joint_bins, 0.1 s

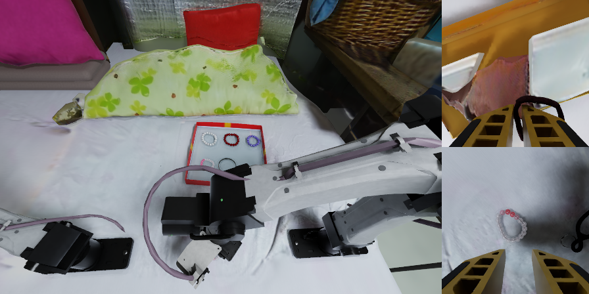R joints 88 96 64 -54 0 -50, 11 -7 57, 0 6 -100, 67 74 5, 26. L joints 70 117 108 -68 -5 -27, 134 735 134, -2 24 -97, 99 14 1, 6. Camera -86 4 542, 62 -6 -78, -6 -100 4

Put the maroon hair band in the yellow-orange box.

128 128 128 128 128 128 72 134 133 128 140 126 119 0
